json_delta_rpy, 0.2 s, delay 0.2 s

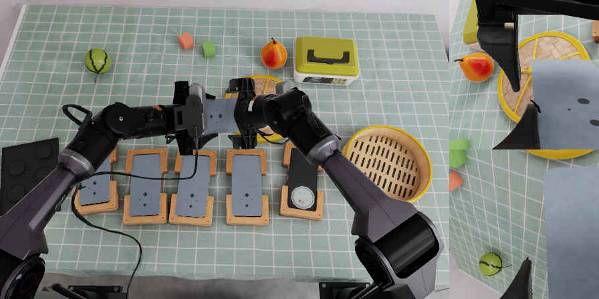R 395 -31 196, 46 37 -81, -86 -6 -51, 94. L 369 21 231, 39 -69 -61, -86 -5 -50, 73. Camera 9 -4 872, 40 -1 -91, -1 -100 1

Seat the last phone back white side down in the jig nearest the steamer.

{"right": {"grip": 0.62}, "left": {"position": {"x": 0.5, "y": 0.2, "z": 0.2}, "rotation": {"roll": 0.1, "pitch": -0.2, "yaw": 0.1}, "grip": 0.60}}
